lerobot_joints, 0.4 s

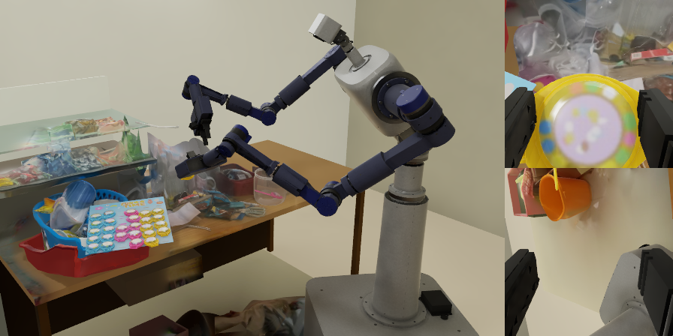R joints -2 84 92 -64 58 117 2, 590 -165 326, -16 75 -64, 23 -60 -77, 39. L joints 2 107 -74 -69 -34 69 30, 662 36 270, 44 -74 -51, -85 -53 4, 38. Camera 623 1777 914, -10 -93 -34, -99 11 0
{"right_j1.pos": -2.1, "right_j2.pos": 84.5, "right_j3.pos": 92.4, "right_j4.pos": -64.3, "right_j5.pos": 57.7, "right_j6.pos": 116.6, "right_j7.pos": 2.4, "right_grip.pos": 47, "left_j1.pos": 1.6, "left_j2.pos": 107.2, "left_j3.pos": -73.7, "left_j4.pos": -68.6, "left_j5.pos": -33.9, "left_j6.pos": 68.7, "left_j7.pos": 30.0, "left_grip.pos": 46}

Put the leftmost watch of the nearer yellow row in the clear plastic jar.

{"right_j1.pos": -0.1, "right_j2.pos": 89.1, "right_j3.pos": 88.9, "right_j4.pos": -53.9, "right_j5.pos": 59.4, "right_j6.pos": 111.5, "right_j7.pos": 1.6, "right_grip.pos": 43, "left_j1.pos": 8.6, "left_j2.pos": 110.6, "left_j3.pos": -71.2, "left_j4.pos": -75.0, "left_j5.pos": -40.4, "left_j6.pos": 67.8, "left_j7.pos": 39.6, "left_grip.pos": 0}
